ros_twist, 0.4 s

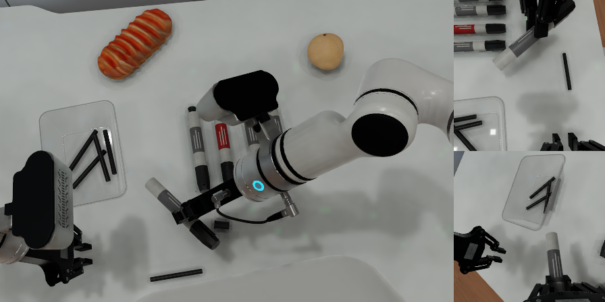R 278 56 101, -1 61 -79, 43 -71 -55, 18. L 245 203 67, 1 -31 -95, -100 -3 0, 16. Camera 97 22 774, 36 -4 -93, -11 -99 0

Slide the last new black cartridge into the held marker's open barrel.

right_twist: {linear: {x: -0.021, y: -0.122, z: -0.023}, angular: {x: -0.12, y: -0.45, z: 0.53}}
right_gripper: {position: 0.000}
left_twist: {linear: {x: 0.000, y: 0.000, z: 0.000}, angular: {x: 0.00, y: 0.00, z: 0.00}}
left_gripper: {position: 0.015}
